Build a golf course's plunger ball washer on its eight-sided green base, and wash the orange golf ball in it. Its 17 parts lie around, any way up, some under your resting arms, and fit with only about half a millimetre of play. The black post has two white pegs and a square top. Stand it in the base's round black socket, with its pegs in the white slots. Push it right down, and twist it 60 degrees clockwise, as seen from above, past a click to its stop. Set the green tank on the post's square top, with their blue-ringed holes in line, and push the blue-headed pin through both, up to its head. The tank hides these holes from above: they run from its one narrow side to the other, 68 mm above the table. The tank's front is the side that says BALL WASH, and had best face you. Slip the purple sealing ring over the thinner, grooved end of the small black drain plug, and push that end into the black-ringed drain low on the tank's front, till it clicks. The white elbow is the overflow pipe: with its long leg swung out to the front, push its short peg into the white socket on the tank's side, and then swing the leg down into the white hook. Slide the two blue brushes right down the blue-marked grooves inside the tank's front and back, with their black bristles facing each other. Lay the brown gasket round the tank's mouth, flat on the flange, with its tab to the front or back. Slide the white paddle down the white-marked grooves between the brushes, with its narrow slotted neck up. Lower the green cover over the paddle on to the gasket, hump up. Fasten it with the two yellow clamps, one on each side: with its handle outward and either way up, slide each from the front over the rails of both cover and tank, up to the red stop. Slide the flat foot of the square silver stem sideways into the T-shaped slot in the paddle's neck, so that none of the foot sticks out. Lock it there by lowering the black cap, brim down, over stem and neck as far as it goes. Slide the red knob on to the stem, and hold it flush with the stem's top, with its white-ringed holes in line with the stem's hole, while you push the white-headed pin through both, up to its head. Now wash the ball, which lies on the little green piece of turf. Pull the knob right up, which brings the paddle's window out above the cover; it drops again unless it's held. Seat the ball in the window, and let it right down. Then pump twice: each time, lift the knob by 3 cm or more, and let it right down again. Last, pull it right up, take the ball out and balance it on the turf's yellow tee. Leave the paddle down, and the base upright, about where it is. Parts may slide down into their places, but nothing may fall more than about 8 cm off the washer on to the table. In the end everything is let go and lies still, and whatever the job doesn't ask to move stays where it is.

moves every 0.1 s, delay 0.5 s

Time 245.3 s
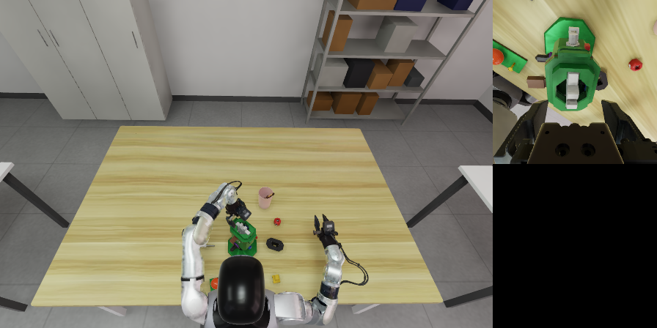C550 R578716365490513599402514489026e570731283 L497721362533594488557491582064e464677326

R465501496499477468500 L502494504487482466500
R467502497500476469500 L508506502483485466500
R469503498501475469500 L512512500482487466500
R472504498502475469500 L514517500482487466500
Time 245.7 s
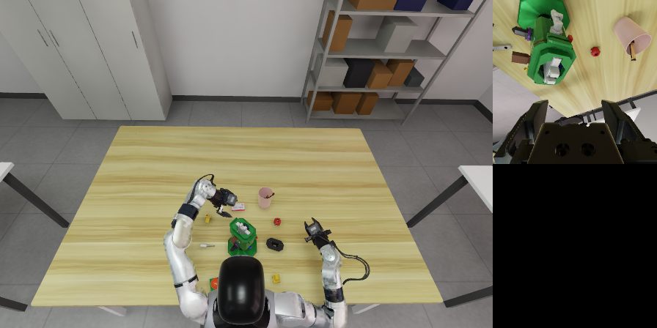C550 R566716361477530593421550465026e576722278 L492707367564576504522477595064e452674322

R476506499503475470500 L513516501483486467500
R483509499502476470500 L507514504484484467500e482540496
R487512499502476469500 L501512507485481468500e482542492
R494518499500476469500 L488504512490476470500
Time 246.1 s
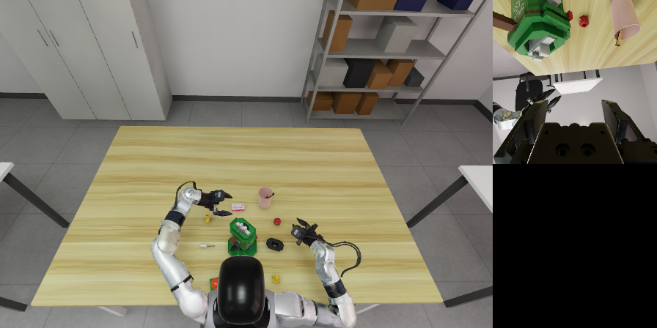C550 R552716359465543583460573445026e580713280 L491708369587548512492491599064e442680319

R499523498498476469500 L478497516493472473500
R506532495494477470500 L460496520496467478500
R509538493491477470500 L449497521497465483500
R511547487487476471500 L442489519502465489500
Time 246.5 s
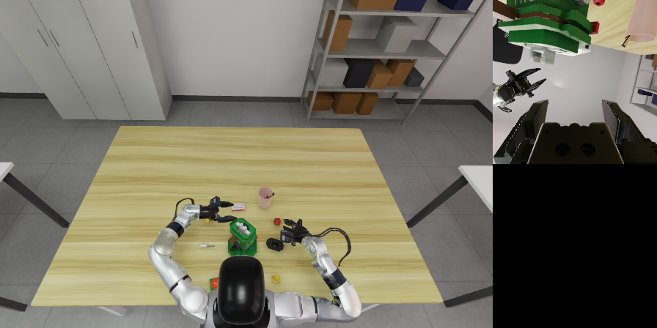C550 R542718358457555571509581442026e581704285 L493719370596518523474521594064e437692319

R511552483484475472500 L439486516503466493500
R509555476480475475500 L437483511504468497500
R506554472479475477500 L438484508504470499500
R502552466478474480500 L435481504505470502500
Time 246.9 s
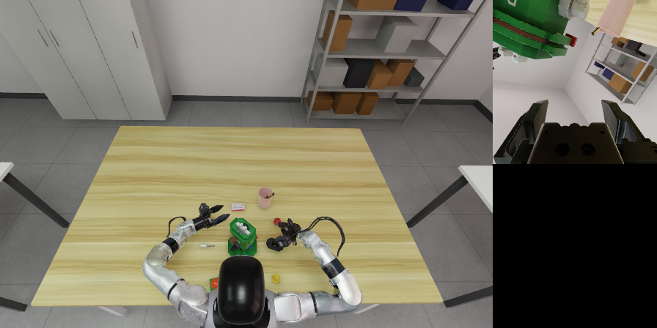C550 R539725357460572557554569452026e581700291 L482724375583498556449541576064e430703312

R499550462477473481500 L435481500505470503500
R497545458477473483500 L438478495505472504500
R497541455477473485500e486508520 L442478493504474504500
R499530463482479488500e490501515 L456479493504480503500
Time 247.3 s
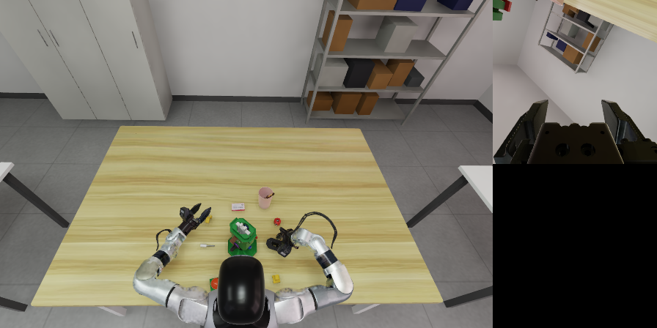C550 R540742350471591530585539465026e578705299 L459724380552494585425544549064e424706302

R501521471486485491500 L469481494504486502500
R499515478489490495500 L477485494503489502500
R499511483492492496500 L478487493502490502500
R499505492495496498500e496496507 L487490496502494501500
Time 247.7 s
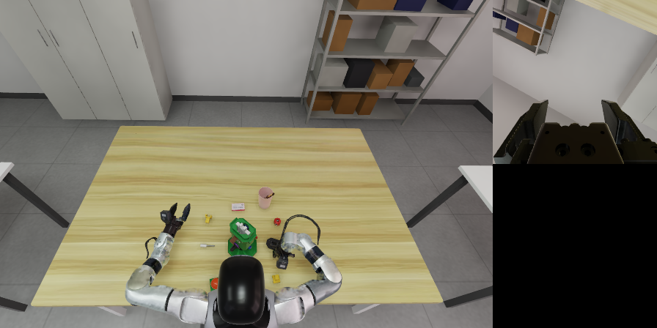C550 R538760336487599496599512490026e574711306 L436720380519494598410538520064e422703295

R499501498e498494505 L495492498502497500500
L500494500
L501497499
R498500502 L501498499
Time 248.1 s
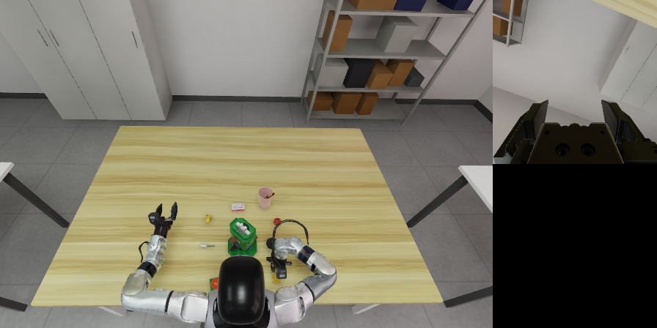C550 R538767325501598478600501509026e571712310 L424716378501492600406534504064e421701291

R498499502 L502498499
R498499502 L501499499
R498499502 L501499500
R499499502
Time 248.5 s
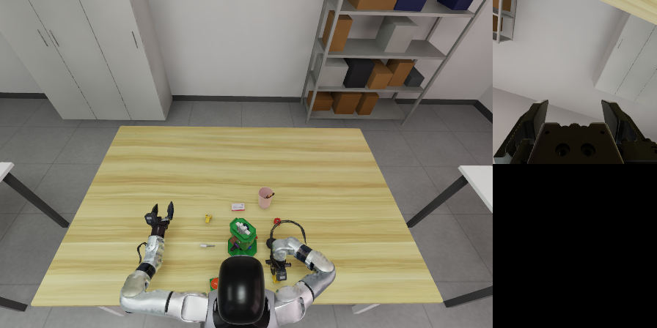C550 R538768323504597475599500513026e570711312 L421714377497491599406534500064e420700290

hold
hold
hold
hold
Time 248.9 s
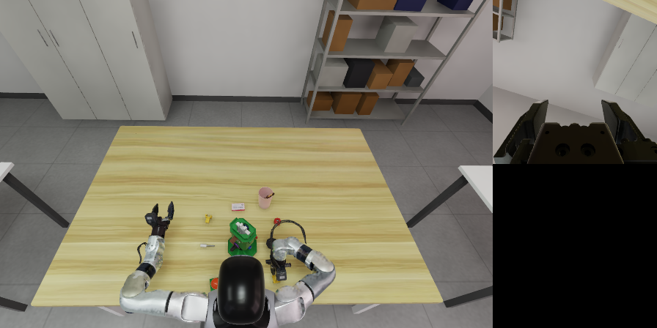C550 R538768323503597475599500512026e570711312 L421714377497490599406534500064e420700290

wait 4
R500506498
R501511496
R502514496
R503512498e500498501
R502510499e499496503
R504508497
